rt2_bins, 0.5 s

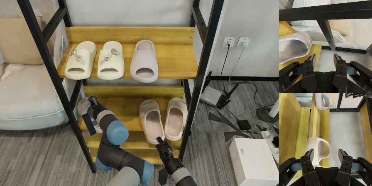R 651 -71 541, 88 47 -5, 4 2 100, 57. L 777 238 665, 78 53 -35, 26 23 94, 41. Camera 151 -9 1401, 69 3 -72, 4 -100 -1

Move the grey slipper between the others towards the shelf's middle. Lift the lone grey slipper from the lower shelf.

0 129 126 118 128 129 116 84 137 127 109 123 133 137 132
